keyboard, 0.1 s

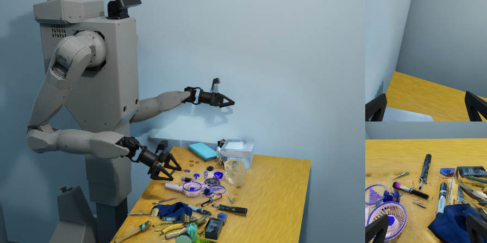R -32 749 1454, 87 40 -30, -34 3 -94, 89. L 232 589 1883, 94 9 -31, -27 -32 -91, 89. Camera 883, 0 34 94, 100 0 0

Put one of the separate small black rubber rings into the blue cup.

L> d2 r4 s1 l1 x1
